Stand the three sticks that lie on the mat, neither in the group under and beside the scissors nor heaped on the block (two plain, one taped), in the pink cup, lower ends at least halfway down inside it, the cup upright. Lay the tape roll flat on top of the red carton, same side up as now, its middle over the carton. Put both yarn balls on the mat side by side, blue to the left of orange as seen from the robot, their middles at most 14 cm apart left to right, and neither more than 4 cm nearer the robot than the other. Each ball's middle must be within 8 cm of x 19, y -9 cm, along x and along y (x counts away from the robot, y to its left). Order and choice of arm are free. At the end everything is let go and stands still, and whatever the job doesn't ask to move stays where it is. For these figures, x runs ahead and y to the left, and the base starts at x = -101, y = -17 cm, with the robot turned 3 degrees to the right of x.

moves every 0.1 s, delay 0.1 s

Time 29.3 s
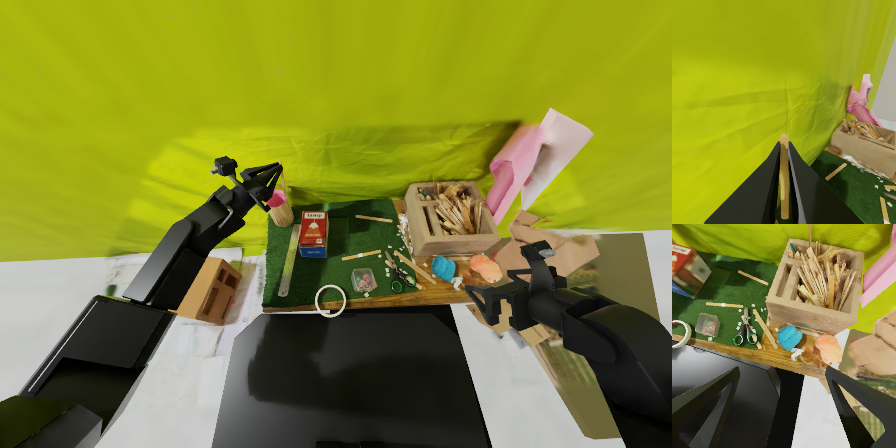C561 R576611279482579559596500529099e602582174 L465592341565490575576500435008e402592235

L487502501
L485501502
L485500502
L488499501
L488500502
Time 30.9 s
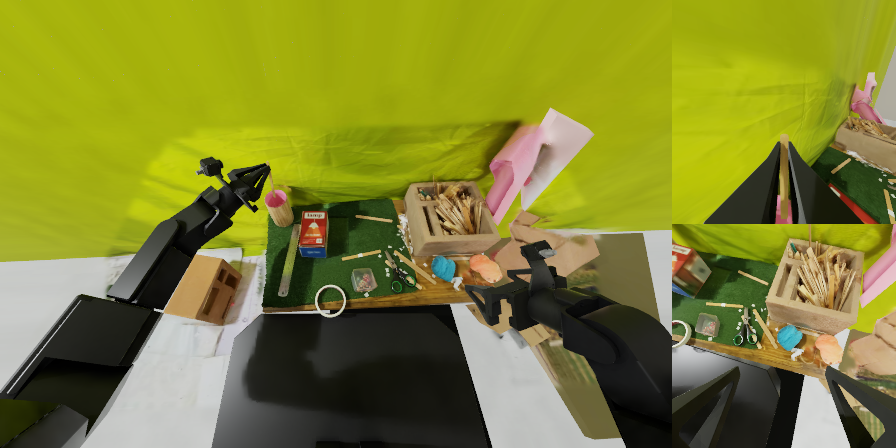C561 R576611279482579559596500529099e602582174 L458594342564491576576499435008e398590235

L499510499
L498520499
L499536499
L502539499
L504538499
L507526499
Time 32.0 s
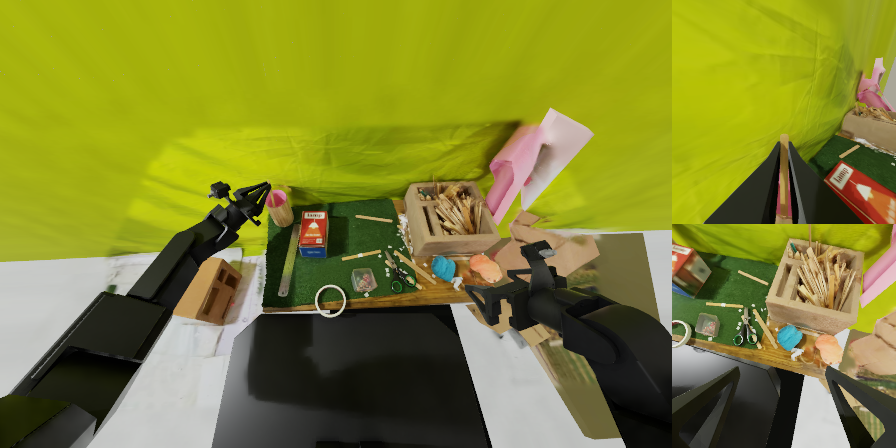C561 R576611279482579559596500529099e602582174 L454610342563490577577500437008e401591236

L507511500
L508512499
L508512499
L509512498
L509509498
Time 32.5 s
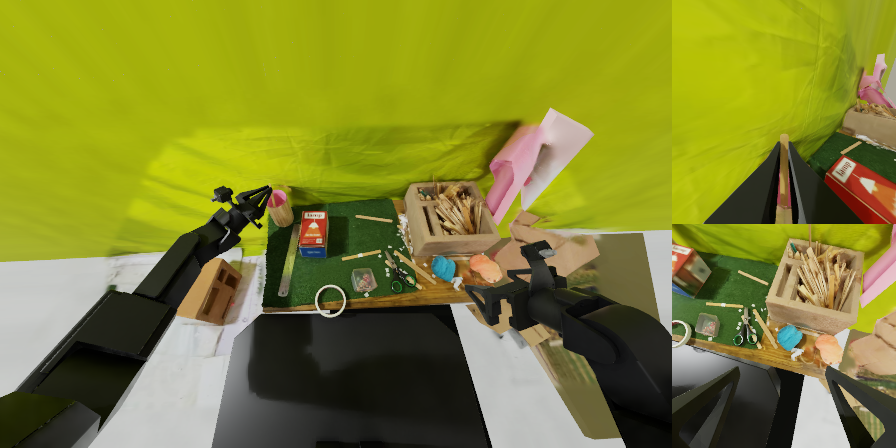C561 R576611279482579559596500529099e602582174 L454614343563490577577500437008e401592237

L509506499
L508504499
L508503499
L509503498
L509503498
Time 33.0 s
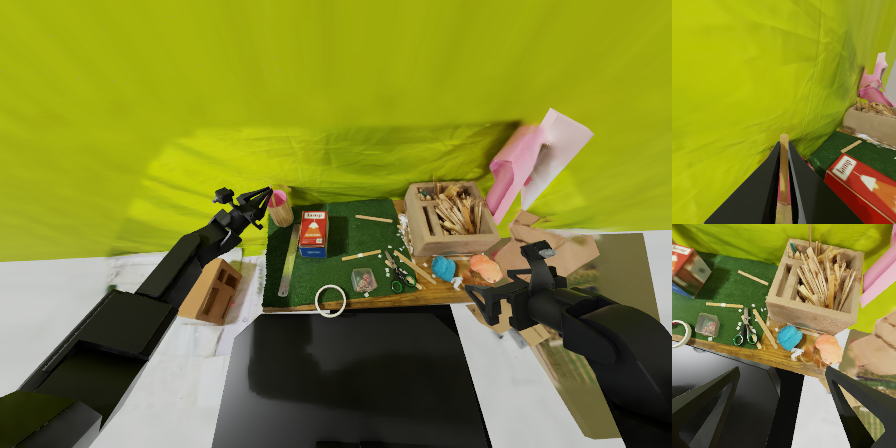C561 R576611279482579559596500529099e602582174 L454615343563490577577500437008e402592237

L507502499
L504501500
hold
hold
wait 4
R488503506499497499464 L499501500500500500525
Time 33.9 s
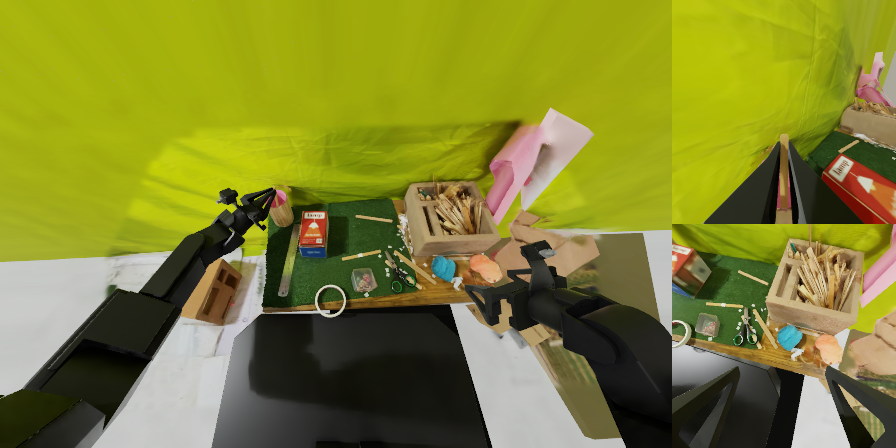C561 R576611279482579559596500529099e602583176 L456616342564490576577499436008e403592238

R475506513498494498464 L499501499500500500525
R466506523498488497478 L500495493498499501516
R466507525497485495500 L500489486497499503500
R480508517498490496500 L500486485
R483510516497489496500 L498487482495499503500
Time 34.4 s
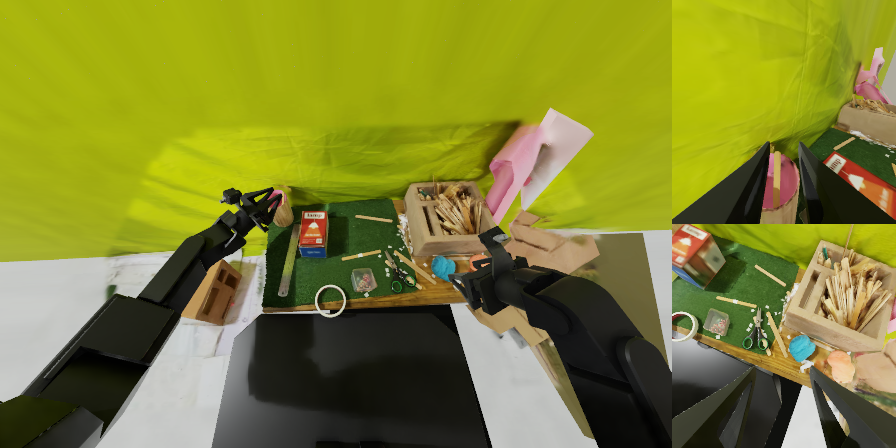C561 R564613286479582552590496544062e603590189 L459615340565494576576499435031e402593235

R480514515494486493500 L493487481490497507500
R475513525496483493500 L496482473491498508500
R475511527496483493500e513506560 L499484473491498507500
R477516523494483492500e514501560 L500484474491498507500
R477515524494482492500 L499486474490498507500
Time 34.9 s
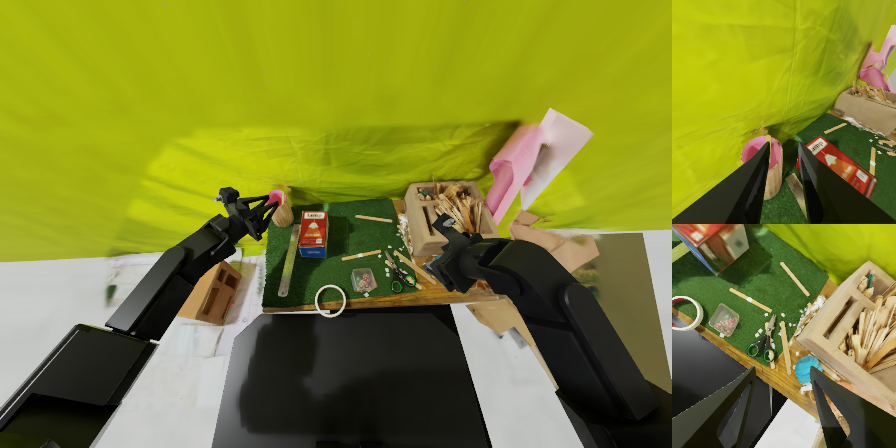C561 R553618294476588540574490566062e606594211 L458613331560518578580497440031e398590224

R476516524494483493500 L499487473490498507500
R476517524494483493500 L499488474491498507500
R474517524493483493500e500491562 L500489473491499507500
R474517525494484493500e500486565 L500491473490499507500
R480517526495483491500 L500492473489498507500
